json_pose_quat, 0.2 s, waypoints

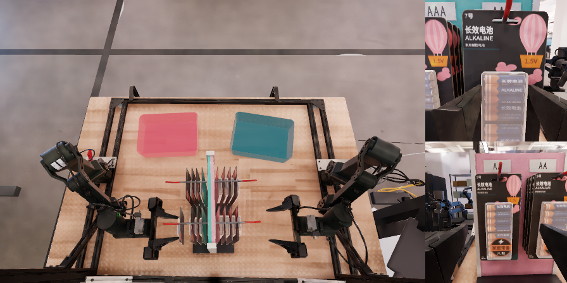R -211 -170 224, -1 99 17, 100 1 -1, 79. L -219 113 221, 2 -99 15, -100 -2 0, 50. Camera -312 -7 1026, 42 2 -91, 1 -100 -1
{"right": {"position": [-0.211, -0.170, 0.224], "rotation": [0.545, -0.455, -0.458, -0.535], "gripper": 0.079}, "left": {"position": [-0.219, 0.113, 0.221], "rotation": [0.529, 0.468, -0.456, 0.541], "gripper": 0.050}}

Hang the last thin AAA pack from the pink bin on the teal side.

{"right": {"position": [-0.211, -0.170, 0.225], "rotation": [0.545, -0.454, -0.458, -0.535], "gripper": 0.080}, "left": {"position": [-0.219, 0.108, 0.221], "rotation": [0.530, 0.466, -0.456, 0.542], "gripper": 0.009}}
